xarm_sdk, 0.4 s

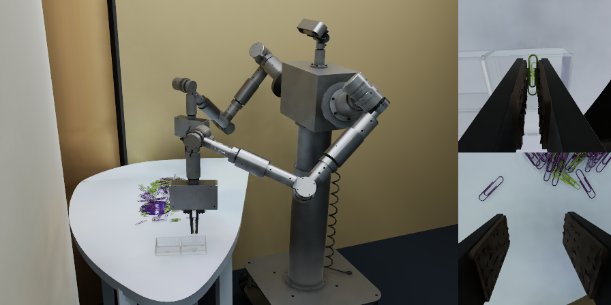R 408 -232 108, 1 0 -100, 64 -77 1, 39. L 562 321 67, 1 -1 -100, -95 31 -1, 7. Camera 938 1675 839, -32 -88 -34, -94 34 0
right.set_servo_cartesian([408.3, -231.9, 108.0, 179.7, -0.4, 39.8])
right.set_gripper_position(429)
left.set_servo_cartesian([561.5, 321.0, 67.1, -179.5, -0.2, -107.9])
left.set_gripper_position(71)

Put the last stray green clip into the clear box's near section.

right.set_servo_cartesian([408.3, -231.9, 108.0, 179.6, -0.4, 39.8])
right.set_gripper_position(433)
left.set_servo_cartesian([572.5, 341.3, 68.5, -179.7, -0.1, -106.4])
left.set_gripper_position(30)
